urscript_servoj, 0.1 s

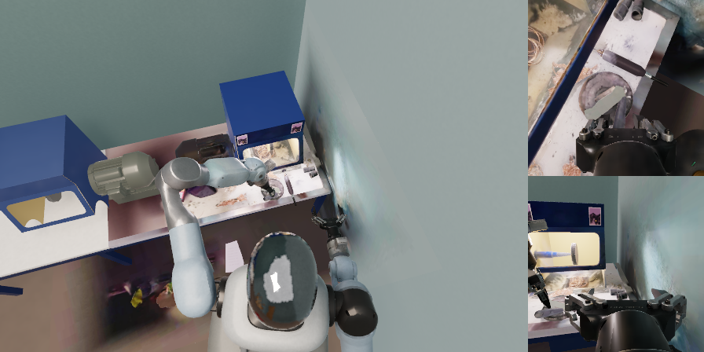R joints -97 77 33 129 10 -13 -3, 423 -210 190, 96 15 -24, 16 -99 2, 104. L joints -41 -69 103 -83 -117 38 -3, 513 35 62, 8 -25 -97, -72 -68 12, 43. Camera -44 30 1357, 45 3 -89, 7 -100 0
servoj([-1.6911, 1.3504, 0.5806, 2.2526, 0.1750, -0.2265, -0.0487]) # right
rq_move(0) # right
servoj([-0.7173, -1.2042, 1.7954, -1.4443, -2.0379, 0.6599, -0.0515]) # left
rq_move(149) # left

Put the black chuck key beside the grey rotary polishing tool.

servoj([-0.7372, -1.1935, 1.8241, -1.4619, -1.9547, 0.6420, 0.0193]) # left
